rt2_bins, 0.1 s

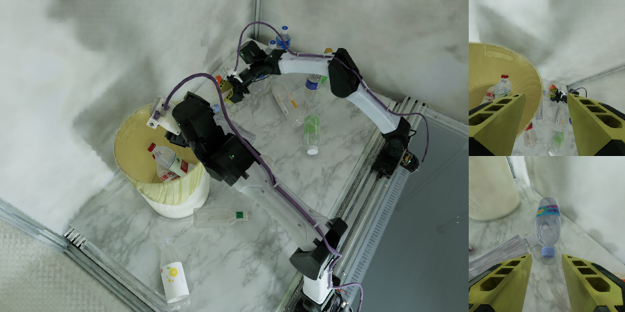R 625 -137 90, 46 72 -52, 84 -54 -1, 43. L 507 193 423, 82 -44 -37, -12 -76 64, 58. Camera 128 518 1029, 29 -42 -86, -83 -56 -1

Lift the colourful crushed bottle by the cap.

0 129 129 129 128 127 128 138 128 128 128 128 128 128 96
